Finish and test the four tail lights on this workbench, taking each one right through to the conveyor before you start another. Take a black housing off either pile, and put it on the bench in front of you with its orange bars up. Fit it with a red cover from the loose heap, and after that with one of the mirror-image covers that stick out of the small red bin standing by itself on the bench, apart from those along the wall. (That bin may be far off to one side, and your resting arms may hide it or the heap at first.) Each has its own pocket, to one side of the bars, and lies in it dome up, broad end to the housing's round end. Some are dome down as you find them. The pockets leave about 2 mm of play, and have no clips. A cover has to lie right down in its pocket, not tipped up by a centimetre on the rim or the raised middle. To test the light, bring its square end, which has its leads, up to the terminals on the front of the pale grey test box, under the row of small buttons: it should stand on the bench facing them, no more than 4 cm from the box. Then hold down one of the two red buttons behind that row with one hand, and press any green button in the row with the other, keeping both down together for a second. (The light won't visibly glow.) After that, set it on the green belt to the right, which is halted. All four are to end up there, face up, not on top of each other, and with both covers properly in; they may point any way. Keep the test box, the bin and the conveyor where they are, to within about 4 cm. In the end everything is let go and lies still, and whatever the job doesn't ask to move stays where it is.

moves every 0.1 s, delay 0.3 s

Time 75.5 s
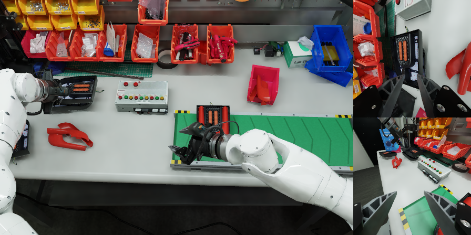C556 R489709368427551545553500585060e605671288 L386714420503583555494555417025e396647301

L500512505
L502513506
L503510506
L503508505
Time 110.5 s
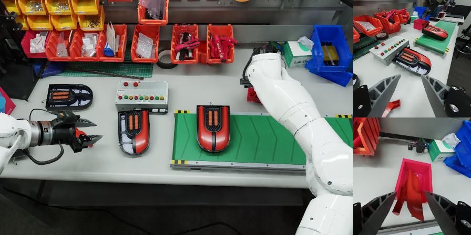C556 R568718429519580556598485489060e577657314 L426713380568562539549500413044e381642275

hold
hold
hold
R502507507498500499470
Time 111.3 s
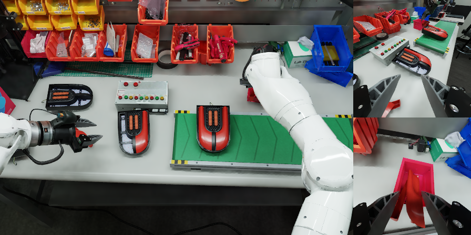C556 R569721431519581555598484490041e573657316 L426713380568562539549500413044e381642275

R503513505
R503510504
R502509504e488501504
R502509504e488501504
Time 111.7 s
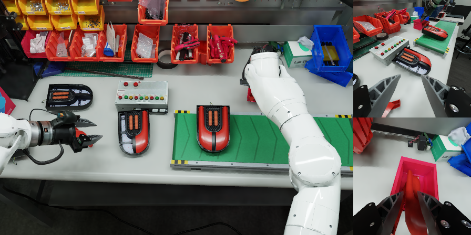C556 R570725434520582554598483490030e567659318 L426713380568562539549500413044e381642275

R505506504
R504506504
R502507502
R501505500
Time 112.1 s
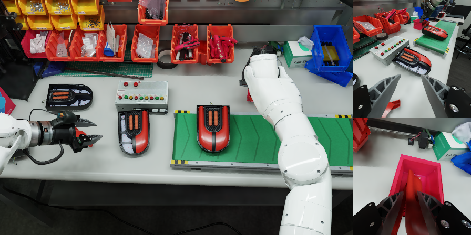C556 R570728436519582554598484490030e563661320 L426713380568562539549500413044e381642275

R501502499
R501502499
R501502499
hold
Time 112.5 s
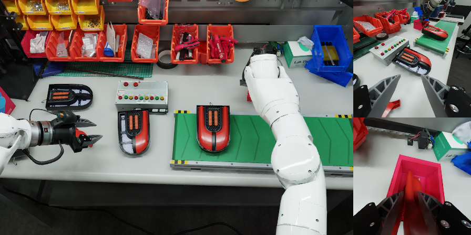C556 R571730437520582554598483489030e560662321 L426713380568562539549500413044e381642275

hold
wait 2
R500500500500500500477
R500500500500500500477
R500500500500500500488
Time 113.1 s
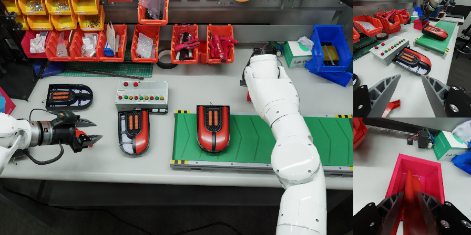C556 R571730437520582554598483489030e560662321 L426713380568562539549500413044e381642275

R500500500500500500489
R500500500500500500489
R500500500500500500489
hold
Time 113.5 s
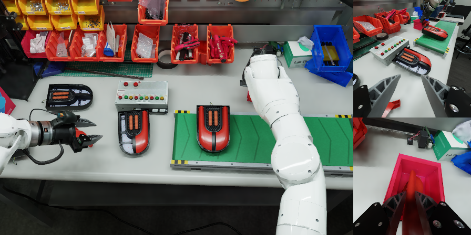C556 R571730437520582554598483489019e560662321 L426713380568562539549500413044e381642276

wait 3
R499492496 L492497504501506499516
R498484493 L485493509501512498516
R496472490 L478495514501513499509
R494466488 L478498514500513499500
R490463486 L485502510500507500500
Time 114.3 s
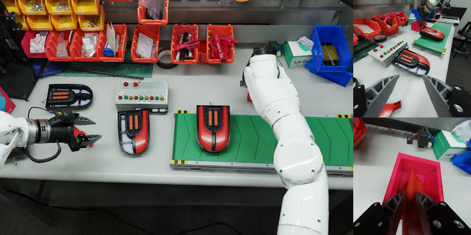C556 R571729436521582553598482489019e562661320 L425711380572560534543500410055e383643279

R487464486 L493507506
R480470487502498502490 L499504499
R475475487503497503490 L500502499
R469482488504497503490e512482489 L500502498
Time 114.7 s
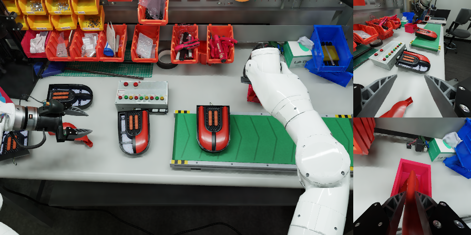C556 R569717430521582553598482489019e571653316 L419709385577559525530501405059e390648294

R466486489504498503490e507484491 L500501499
R466491489504497501490
R465494490504497502490
R463496490504497503490
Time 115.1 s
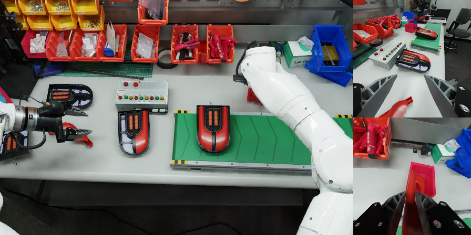C556 R559709425516581557599487491019e576647312 L419709385577559525530501405059e390648294

R463496491504497503490
R463497490504497503490
R463497490504497503490
R463498490503497503490
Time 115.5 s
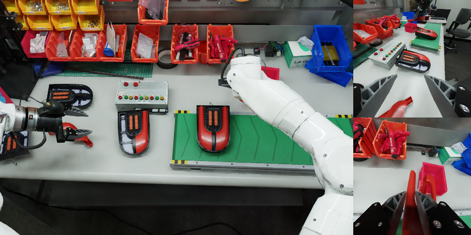C556 R545708421512578562599490493019e577645311 L419709385577559525530501405059e390648294

R462498491503497503490
R461499490504497503490e497507504
R461501489504497503490e497509505
R461504489503497504490
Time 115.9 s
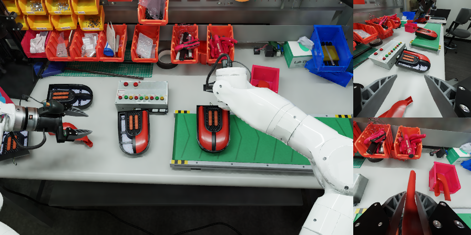C556 R531707418507575566600494496019e577645311 L419709385577559525530501405059e390648294

R461502490503497503490
R462502490504497503490
R461502489504497503490
R462504489503497503490
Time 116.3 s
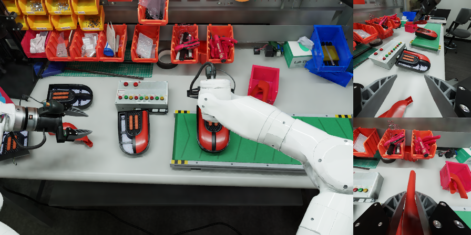C556 R517707414502572570600499499019e575647313 L419709385577559525530501405059e390648294

R462503489503496503490
R463504489504497502490
R463504489504497502490e486512508
R461505489503497503490e485513509
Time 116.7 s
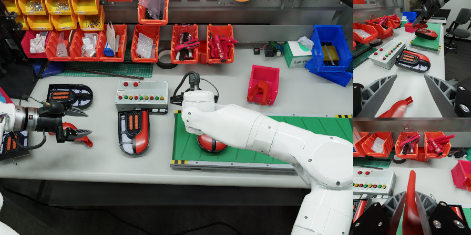C556 R502708410496568573600504502019e570648315 L419709385577559525530501405059e390648294

R461506489503497504490
R461505489503497503490
R462506488503497503490
R463506489503497503490
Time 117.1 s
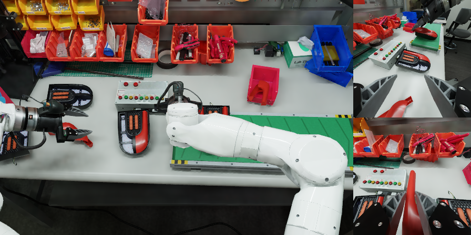C556 R489710407491563577600507506019e565652318 L419709385577559525530501405059e390648294

R464507489503497502490
R464507489503497502490
R464508490504498503490e479516506
R465509490504498503490e479518505
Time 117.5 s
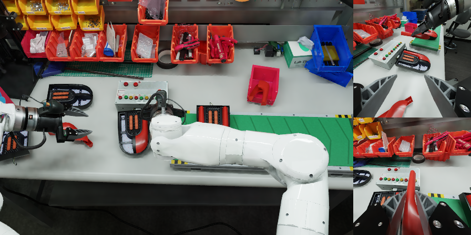C556 R474712403486559579599511510019e558654320 L419709385577559525530501405059e390648294

R464511488502498503490
R464509490503498503490
R465509491503498503490
R479508493
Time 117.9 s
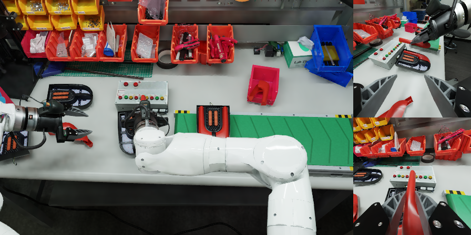C556 R460715399481554582598514514019e549659322 L419709385577559525530501405059e390648294

R483507495501498501490
R483506497502499502490
R481508494502499502490
R486506495e490511500
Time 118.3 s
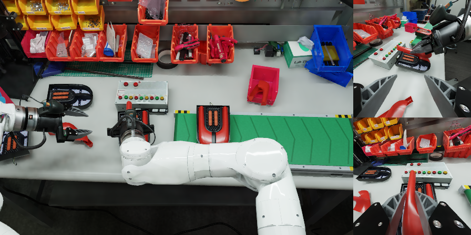C556 R449717395477550583597516517019e541663323 L419709385577559525530501405059e390648294

R492508497e494511500
R495510499
R496509499
R497507499501499500490
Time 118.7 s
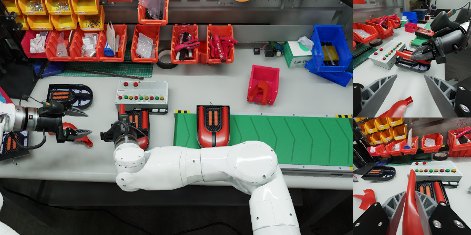C556 R443720394475548584597518518019e537666322 L419709385577559525530501405059e390648294

R497507499 Le498504499
R498508499 Le498504499
R497507499
R498504499
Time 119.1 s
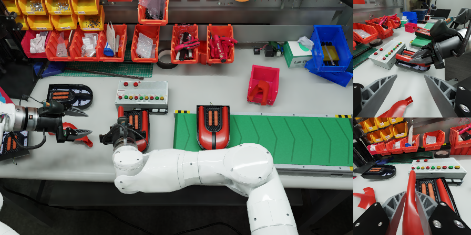C556 R441723394475548584597518519019e535668322 L419709384577559524530501405059e390648294

R499502499
hold
hold
hold
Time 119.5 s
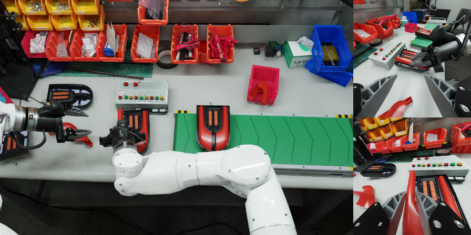C556 R441725393475548584597518519019e535669322 L419709385577559525530500405059e389649293

hold
hold
R501502502497499499490
R503504503494498497490
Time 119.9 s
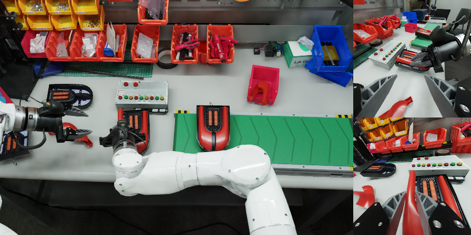C556 R441726393475547584597518519019e535669322 L419709385577559525530501405059e389649293

R505502505495499498490
R504501505
R502505503
R502507501
R501505501
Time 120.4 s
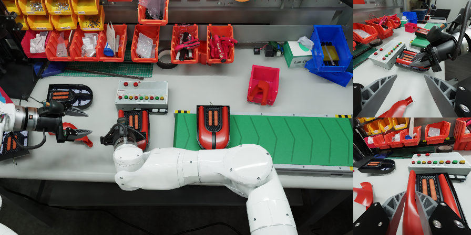C556 R441727394474553581597516520019e535669322 L419709385577559525530501405059e389649293

R500502500
hold
hold
hold
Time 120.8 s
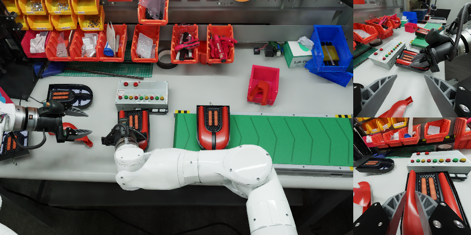C556 R442729394474553581597516520019e535670322 L419709385577559525530501405059e389649293

R500500500500500500527
R500500500500500500527
R500500500500500500519
hold
hold
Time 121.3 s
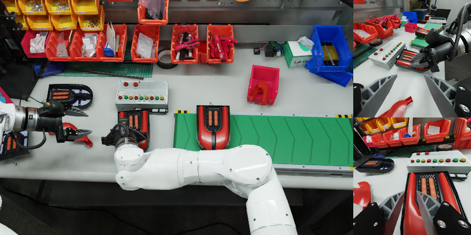C556 R441729394474553581597516520034e535670322 L419709385577559525530501405059e389649293

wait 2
R502490497
R503480493
R501470492
R501469492
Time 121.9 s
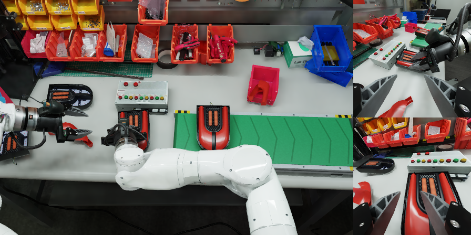C556 R442729394474553581597516520044e535669322 L419709385577559525530501405059e389649293

R500479496
R499490499
R499498500
hold
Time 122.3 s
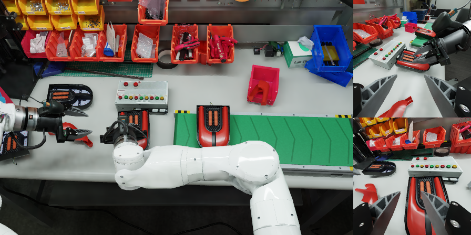C556 R443720391475554581597516520045e538665323 L419709385577559525530501405059e389649293

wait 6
R507498504499498499460 L503501507499496500460
R513497509498497497460 L507502514499491500460
R523495516496496496470 L512502521499487501460
R526494519495495495490 L514501525499485501472
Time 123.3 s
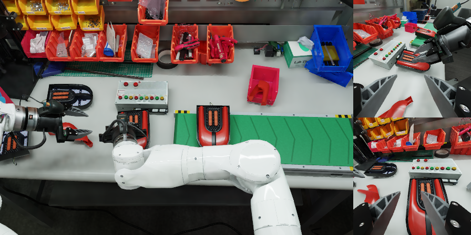C556 R443719391474554580596516521038e539664323 L419709385577559525531500405053e389648293

R531492523496496495500 L516500527500485501486
R530492522496496495500 L517501527500484500500
R530493521495496495500 L517501526499484500500
R530492522495496496500 L517501526498484500500
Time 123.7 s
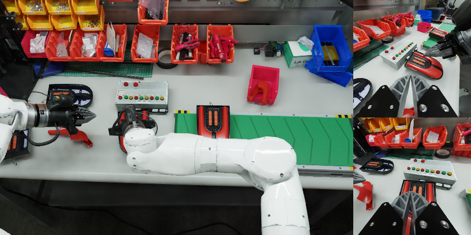C556 R450718396471560575595511528000e546661322 L422711395569561540550500413000e388645291

R530492522496495496500e515496497 L519500528499485501500e503499504
R530493522496496495500e512497498 L520500527500485501500e504501506
R529494522495496495500 L520501527500484500500
R528493521495496495500 L519503526499485500500
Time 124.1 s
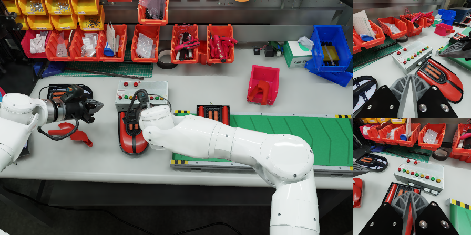C556 R461715403470567568593506535000e553657322 L427712408556562555570499429000e389643291

R521494516498498497500 L514502515499492500500
R517496513499499498500 L512502513499493501500
R515499510498497497500 L509502517499490501500
R518497512498498497500 L514501516499492500500
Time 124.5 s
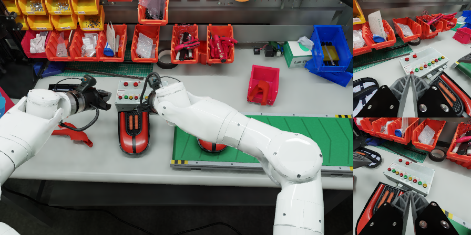C556 R471713410470574561591502542000e556655321 L432712419542562566584500446000e392643294

R513498509 L509501510500495500500
R506499505 L505501509500495500500
R502501502 L506501509500495500500
L507500508500496500500
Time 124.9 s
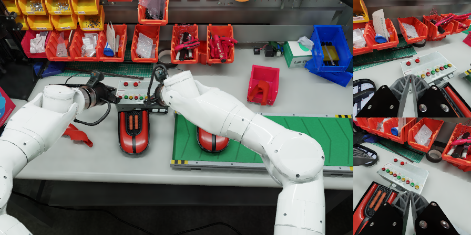C556 R476712414470576558589501545000e556654321 L436713425534564569590500457000e396642298

Re497492499 L505500507500496500500
Re496491499 L504500507499496500500
R502499502 L505500507499496500500
L504499508500496501500e504505506
